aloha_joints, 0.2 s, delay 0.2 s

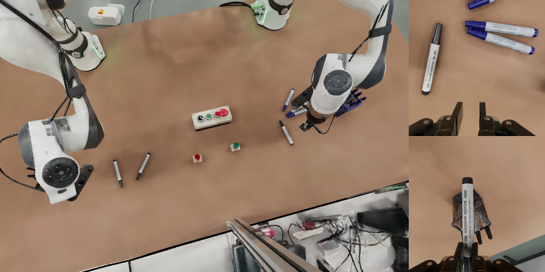R joints 34 35 -35 -89 -17 101 -46, 616 -604 215, -24 -60 -77, 83 -53 16, 13. L joints -12 30 -3 -101 25 131 127, 660 423 108, 8 26 -96, -41 89 20, 24. Camera 827 -93 951, -26 7 -96, 24 97 0
[-0.217, 0.532, -0.045, -1.765, 0.436, 2.286, 2.215, 0.27, 0.588, 0.619, -0.611, -1.552, -0.298, 1.756, -0.811, 0.15]

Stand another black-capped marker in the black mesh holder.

[-0.146, 0.585, -0.129, -1.694, 0.324, 2.276, 2.423, 0.28, 0.553, 0.684, -0.621, -1.484, -0.378, 1.678, -0.968, 0.00]
